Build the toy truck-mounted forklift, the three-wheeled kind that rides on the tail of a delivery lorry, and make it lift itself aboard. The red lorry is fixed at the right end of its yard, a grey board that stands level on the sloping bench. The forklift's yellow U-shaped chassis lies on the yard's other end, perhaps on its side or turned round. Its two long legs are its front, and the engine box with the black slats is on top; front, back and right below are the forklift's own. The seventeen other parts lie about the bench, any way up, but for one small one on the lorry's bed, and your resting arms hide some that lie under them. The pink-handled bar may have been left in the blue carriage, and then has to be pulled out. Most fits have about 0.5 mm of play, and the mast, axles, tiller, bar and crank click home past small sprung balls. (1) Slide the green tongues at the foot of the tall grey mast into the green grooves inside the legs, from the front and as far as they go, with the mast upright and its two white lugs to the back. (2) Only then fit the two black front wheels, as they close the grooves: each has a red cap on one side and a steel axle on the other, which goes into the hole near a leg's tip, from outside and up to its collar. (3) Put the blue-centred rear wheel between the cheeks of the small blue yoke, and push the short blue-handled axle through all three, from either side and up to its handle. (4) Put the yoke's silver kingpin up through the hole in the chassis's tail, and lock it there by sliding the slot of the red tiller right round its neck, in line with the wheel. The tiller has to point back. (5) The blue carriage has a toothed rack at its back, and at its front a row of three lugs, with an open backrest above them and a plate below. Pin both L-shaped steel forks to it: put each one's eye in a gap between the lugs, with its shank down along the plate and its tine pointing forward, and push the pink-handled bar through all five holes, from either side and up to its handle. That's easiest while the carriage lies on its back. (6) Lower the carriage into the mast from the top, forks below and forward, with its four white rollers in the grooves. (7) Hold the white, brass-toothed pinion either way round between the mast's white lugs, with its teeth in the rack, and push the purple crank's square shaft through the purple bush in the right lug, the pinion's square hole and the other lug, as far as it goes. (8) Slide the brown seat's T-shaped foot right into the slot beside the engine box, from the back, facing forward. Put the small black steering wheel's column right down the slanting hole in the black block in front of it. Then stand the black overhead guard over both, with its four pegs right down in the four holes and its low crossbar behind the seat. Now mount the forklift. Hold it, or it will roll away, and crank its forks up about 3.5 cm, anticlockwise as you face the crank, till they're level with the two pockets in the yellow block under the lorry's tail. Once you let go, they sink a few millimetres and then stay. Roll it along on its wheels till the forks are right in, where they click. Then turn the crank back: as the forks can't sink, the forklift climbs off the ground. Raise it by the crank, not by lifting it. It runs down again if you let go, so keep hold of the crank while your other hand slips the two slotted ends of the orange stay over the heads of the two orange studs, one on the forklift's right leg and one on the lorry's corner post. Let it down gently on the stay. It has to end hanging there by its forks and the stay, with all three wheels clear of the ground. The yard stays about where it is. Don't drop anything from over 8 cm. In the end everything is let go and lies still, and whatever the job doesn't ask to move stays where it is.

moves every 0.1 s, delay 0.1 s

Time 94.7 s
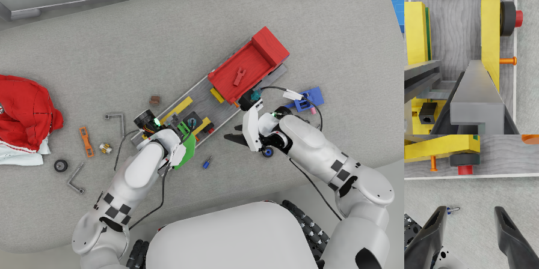C583 R519740280436576509566549557035e577698244 L495739279538585537563506423010e456702225

L502501499
hold
hold
hold
